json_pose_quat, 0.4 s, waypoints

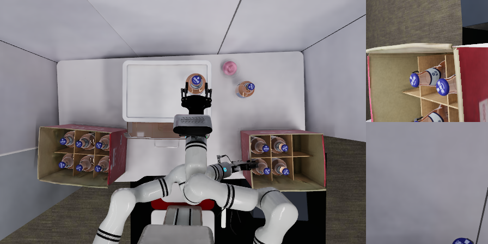R 565 -78 512, 82 -4 -57, -4 -100 0, 54. L 289 -290 260, 5 -77 -64, -3 64 -77, 18. Camera 483 -62 1400, -2 3 -100, -2 -100 -3
{"right": {"position": [0.565, -0.078, 0.512], "rotation": [0.009, 0.885, -0.020, 0.465], "gripper": 0.054}, "left": {"position": [0.289, -0.290, 0.260], "rotation": [0.019, -0.024, 0.904, -0.426], "gripper": 0.018}}

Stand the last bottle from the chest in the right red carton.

{"right": {"position": [0.581, -0.079, 0.504], "rotation": [0.013, 0.886, -0.016, 0.463]}, "left": {"position": [0.289, -0.288, 0.258], "rotation": [0.016, -0.024, 0.906, -0.422], "gripper": 0.000}}
